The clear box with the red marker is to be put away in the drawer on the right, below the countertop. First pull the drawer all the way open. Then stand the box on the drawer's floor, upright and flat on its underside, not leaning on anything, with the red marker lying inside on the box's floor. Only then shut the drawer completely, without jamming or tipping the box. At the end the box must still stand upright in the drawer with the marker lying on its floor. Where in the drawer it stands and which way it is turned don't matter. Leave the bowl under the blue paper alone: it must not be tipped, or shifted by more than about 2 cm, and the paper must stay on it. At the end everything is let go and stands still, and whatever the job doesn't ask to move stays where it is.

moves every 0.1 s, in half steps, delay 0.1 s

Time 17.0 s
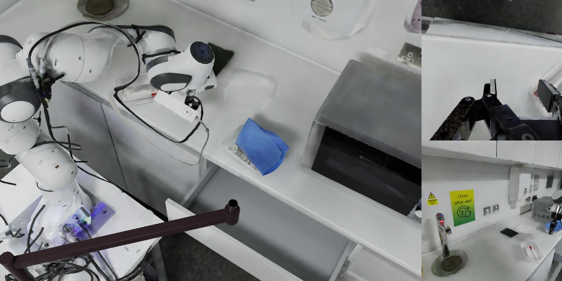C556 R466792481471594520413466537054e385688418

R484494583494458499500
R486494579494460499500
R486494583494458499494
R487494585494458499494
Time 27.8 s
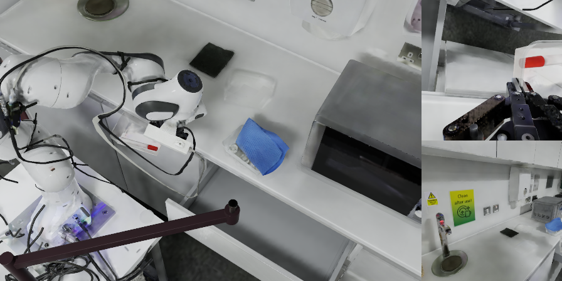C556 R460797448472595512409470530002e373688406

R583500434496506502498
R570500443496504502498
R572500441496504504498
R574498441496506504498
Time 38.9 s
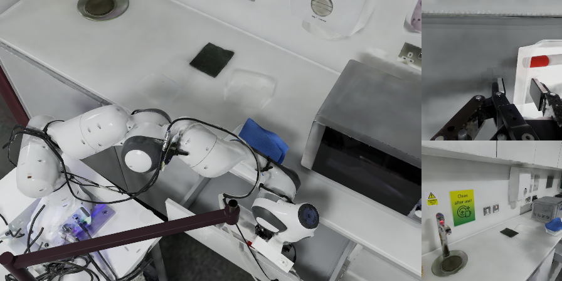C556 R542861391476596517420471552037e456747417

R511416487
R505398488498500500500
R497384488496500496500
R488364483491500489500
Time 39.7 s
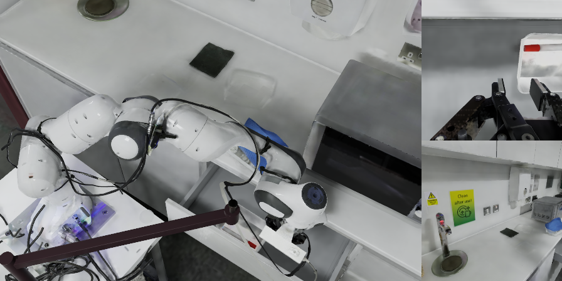C556 R549832383489599509418486555037e450732418

R380456436504498482500
R377484439505496486500
R401498464507494491500
R409502469507494491500
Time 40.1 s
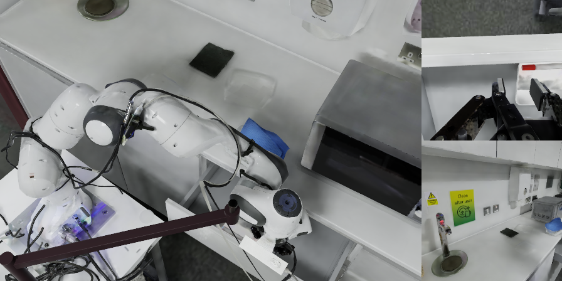C556 R538824371499600507418495557037e440717417

R413502465509494489500
R414502459510494485500
R421526464512494485500
R432548475514496485500
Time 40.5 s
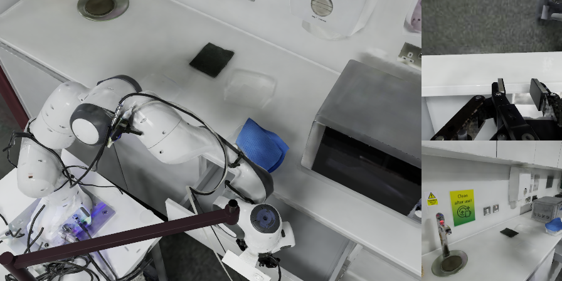C556 R529826362503600508418498557037e436712415

R448548495513494487500
R465564511513494489500
R478574518511494491500
R486562519509494493500
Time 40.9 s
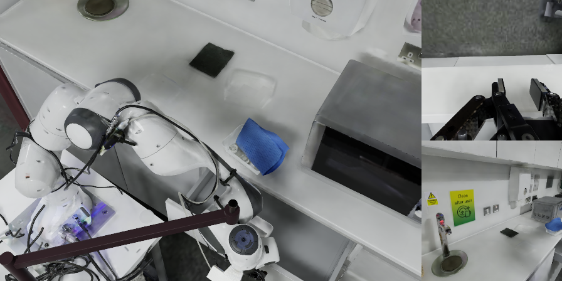C556 R523834358509599513418499557037e435711411

R494558521509494495500
R501552526509494495500
R510536537511494493500
R518524544511494491500
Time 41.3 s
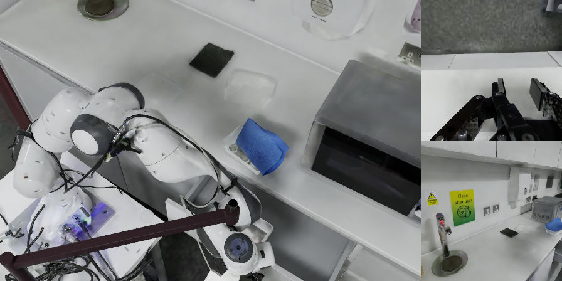C556 R523842360510598516418499557037e437714410

R525512549511494491500
R529504549509494491500
R531502549511494491500
R531502549511494491500
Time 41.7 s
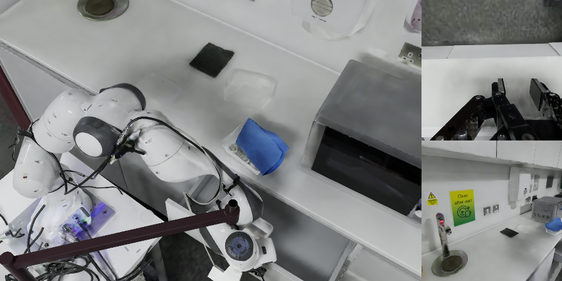C556 R526845366513597520418499557037e438715409

R536502558515496487500
R547502575522496484500
R559500594526496482500
R566500607526494480500
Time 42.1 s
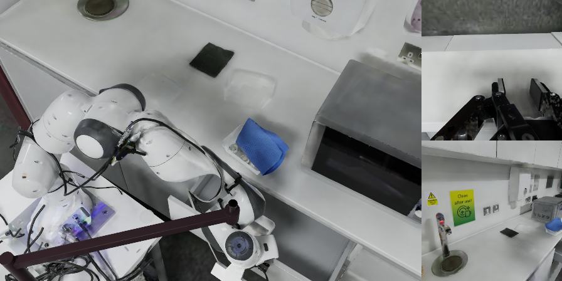C556 R530845371517595526418499557037e438716409

R571498614528494481500
R571498614528494481500
R569496611528494481500
R567496609528494481500
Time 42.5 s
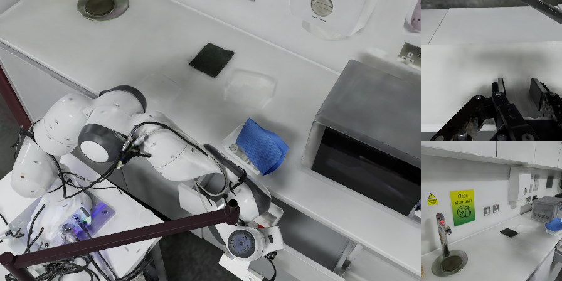C556 R538845384525590536418499557037e439717408

R564496601528494481500
R559494596526494480500
R550494583522494484500
R543494571517494488500
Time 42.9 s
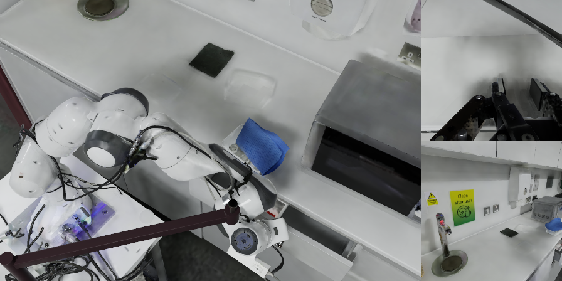C556 R546845397531583546418499558037e442720408

R538492562513494489500
R534492558511494491500
R534492558509494493500
R534492558507494493500
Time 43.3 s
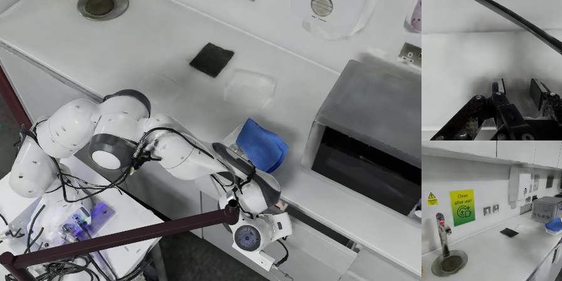C556 R551845403534580550418499557037e443722408

R529492549507494493500
R529492549507496495500
R527492547505496494500
R526492545505496494500
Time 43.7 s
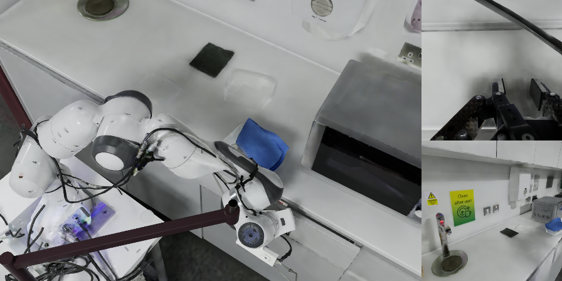C556 R553845407534579551417499556037e444723408

R522492540504498496500
R522492540
R522492540
R524492541
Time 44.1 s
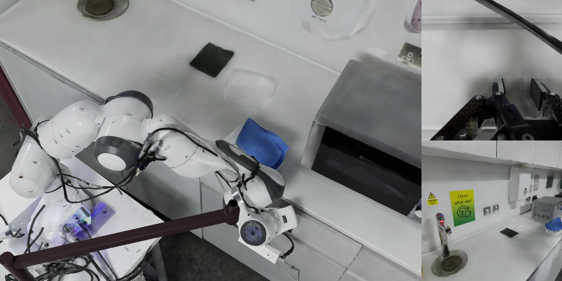C556 R555845410534578552417499556037e445724408

R524492545504500496500
R525492547
R525492547
R525492547
R525492547
R525492547
R525492547
R525492547
R525492547
R525490547
R517488534
R508484519
R492478495
R479472472504498496500
R463462450
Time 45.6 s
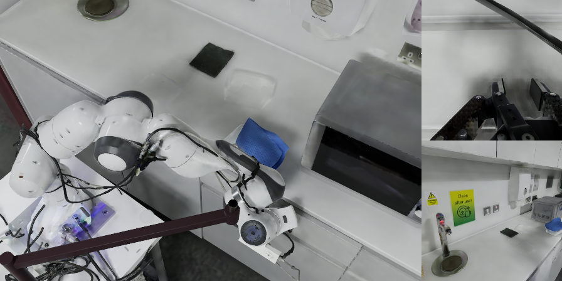C556 R555845409535578552417499556037e445724408

R450454439504496496500
R445452450504494496500
R438438460504492498540
R435428467504490498540
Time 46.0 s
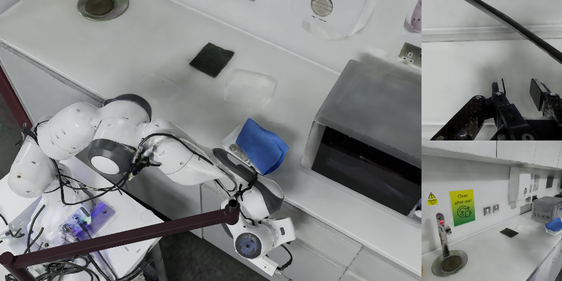C556 R553842398537577551419500559038e443722405

R438426478502490500540
R439428484502490500539
R446448499502490500530
R453466509502490502521
